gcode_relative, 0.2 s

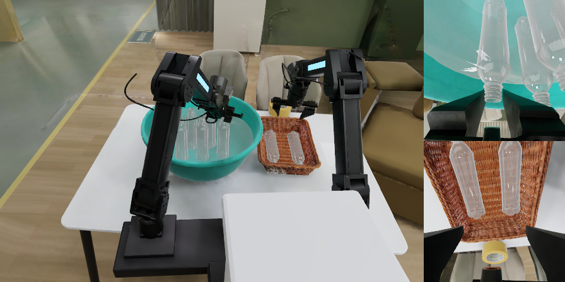R 506 -239 197, 31 -2 -95, 22 97 5, 84. L 497 23 203, 60 -32 -73, 47 88 0, 23. Camera -466 128 847, 78 -5 -62, -5 -100 1

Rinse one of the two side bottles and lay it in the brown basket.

T1 G91 G1 X-9.4 Y15.7 Z17.6 A3.7 B-0.9 C-2.2 S85.8
T2 G91 G1 X-0.6 Y0.9 Z16.5 A0.0 B0.1 C0.0 S0.0
